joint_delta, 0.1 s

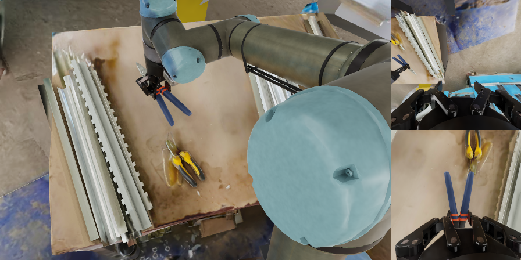R joints 103 -66 99 -123 -91 -10, 553 -84 69, 0 -1 -100, -40 92 -1, 44. L joints 72 -126 111 -104 -82 -14, 378 403 420, 49 -1 -87, 1 100 0, 88. Camera 76 -2 755, 43 -20 -88, -22 -97 11

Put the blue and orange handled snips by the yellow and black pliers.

R469435602460500470459
